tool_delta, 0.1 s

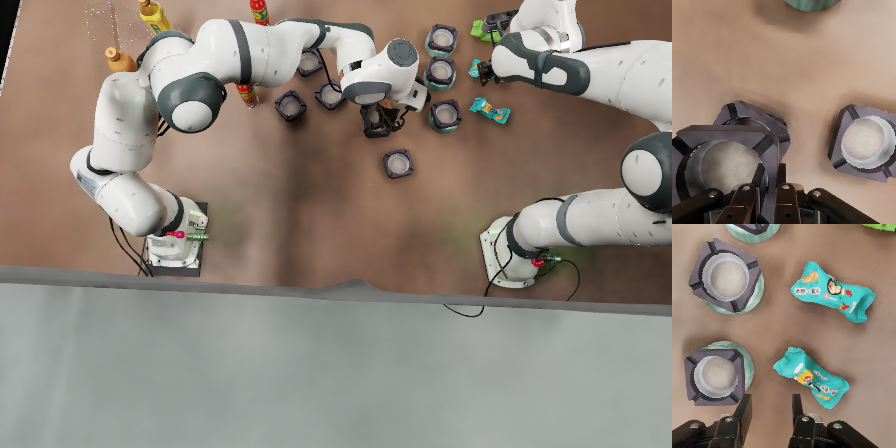R 450 1028 607, 0 100 0, 98 0 19, 36. L 145 1099 509, 0 100 0, 46 0 -89, 12. Camera 1210, 0 98 18, 100 0 0

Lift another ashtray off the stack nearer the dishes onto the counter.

R500500500500500500499 L498502501500500500488
